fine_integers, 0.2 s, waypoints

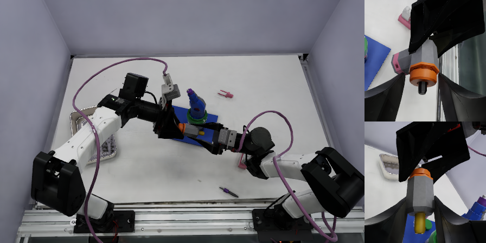R 233 2 224, 17 97 19, 83 -24 51, 38. L 238 45 227, -9 -93 -35, -88 -9 46, 51. Camera -155 47 969, 50 -1 -87, -1 -100 1
23312,159,22387,-9438,-13779,-18443,3789,23836,4473,22657,16656,-10748,6350,5132

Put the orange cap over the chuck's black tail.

23309,-16,21597,-9672,-13842,-18216,0,24661,5073,23627,17478,-8024,4573,5208
